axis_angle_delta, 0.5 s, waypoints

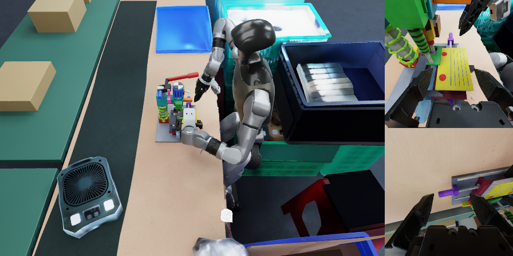R 198 -151 61, 43 13 -89, 12 97 20, 69. L 236 13 70, -4 -86 -51, -100 5 0, 82. Camera 260 737 948, -3 -61 -79, -100 5 0

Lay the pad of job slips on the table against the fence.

right position: 0.0 0.0 0.0; rotation: 0.21 0.59 0.78 0.1; gripper: 7.0
left position: 0.1 0.0 1.4; rotation: -0.93 0.19 0.32 0.4; gripper: 8.2
